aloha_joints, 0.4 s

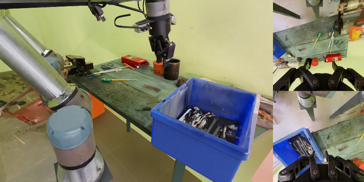R joints 73 -118 117 -101 -85 -7, 376 -255 316, 24 2 -97, 14 99 5, 42. L joints 71 -126 111 -102 -83 -15, 376 348 424, 47 -3 -88, 3 100 -1, 88. Camera -23 -685 503, 48 74 -48, 84 -54 1
[1.238, -2.193, 1.940, -1.787, -1.441, -0.268, 1.00, 1.278, -2.064, 2.039, -1.756, -1.483, -0.126, 0.47]

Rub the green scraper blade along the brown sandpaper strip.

[1.238, -2.193, 1.940, -1.787, -1.441, -0.268, 1.00, 1.366, -2.009, 2.054, -1.770, -1.508, -0.007, 0.47]
